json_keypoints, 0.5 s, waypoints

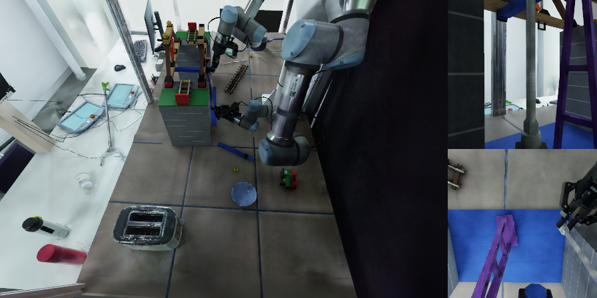R 491 74 346, 31 2 -95, -6 100 0, 20. L 485 161 117, 86 -51 0, -51 -86 0, 20. Camera 384 1118 1019, 2 -57 -82, -100 -5 1
{"right": {"points": [454.1, 71.6, 460.6, 492.2, 54.1, 346.4, 489.7, 94.5, 346.5]}, "left": {"points": [381.9, 221.6, 116.6, 475.1, 143.4, 116.7, 495.4, 177.8, 116.7]}}

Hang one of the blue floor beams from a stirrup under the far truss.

{"right": {"points": [464.0, 73.1, 460.5, 500.5, 65.6, 346.0, 499.1, 85.6, 346.0]}, "left": {"points": [381.4, 221.2, 116.9, 479.7, 151.5, 117.0, 490.0, 169.1, 117.0]}}
